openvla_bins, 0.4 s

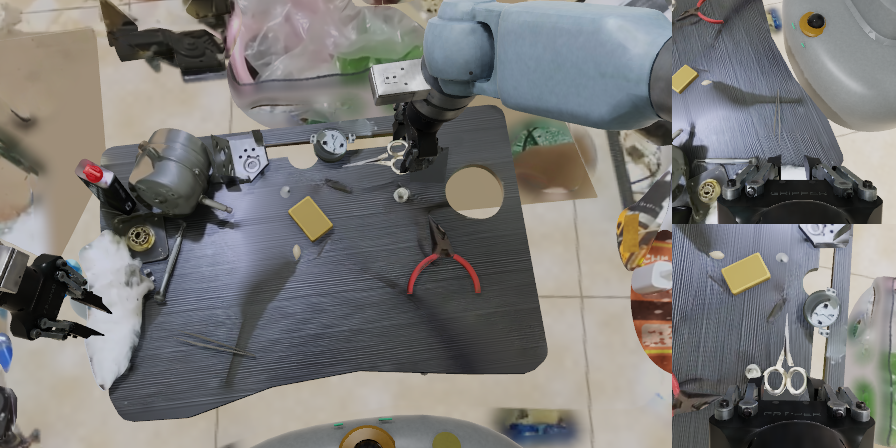R 88 -95 1143, -17 30 94, -19 -94 27, 46. L -273 114 972, 41 36 84, -26 93 -27, 25. Camera 1126, 0 -28 -96

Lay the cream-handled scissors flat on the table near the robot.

117 160 118 129 135 155 84 128 128 128 128 128 128 65
